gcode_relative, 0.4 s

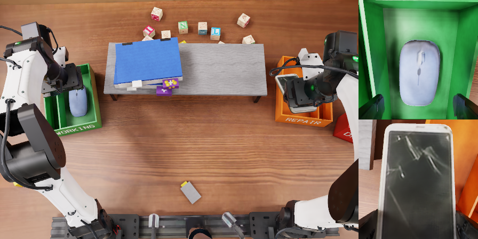R 329 -288 143, 19 8 -98, 13 -99 -6, 69. L 392 359 91, 13 0 -99, 20 -98 2, 67. Camera 24 27 902, 31 1 -95, -2 -100 -2

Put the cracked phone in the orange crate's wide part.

T1 G91 G1 X17.2 Y-13.0 Z-9.7 A-0.9 B1.6 C-5.0 S28.0
T2 G91 G1 X0.0 Y0.0 Z0.0 A0.0 B0.0 C0.0 S66.9
